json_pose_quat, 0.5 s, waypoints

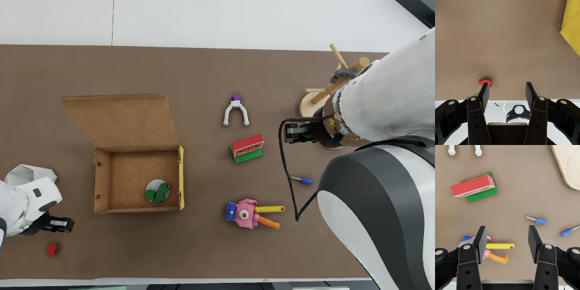R 553 -201 272, 1 1 -100, 4 -100 -1, 50. L 327 426 103, -36 9 -93, -9 -99 -6, 54. Camera 462 0 751, 15 -2 -99, 1 -100 2
{"right": {"position": [0.553, -0.201, 0.272], "rotation": [0.003, -1.000, -0.021, -0.003], "gripper": 0.050}, "left": {"position": [0.327, 0.426, 0.103], "rotation": [0.037, -0.982, 0.038, 0.183], "gripper": 0.054}}

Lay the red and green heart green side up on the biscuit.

{"right": {"rotation": [0.004, -1.000, -0.022, -0.002]}, "left": {"position": [0.259, 0.492, 0.057], "rotation": [0.037, -0.960, 0.153, 0.232], "gripper": 0.055}}
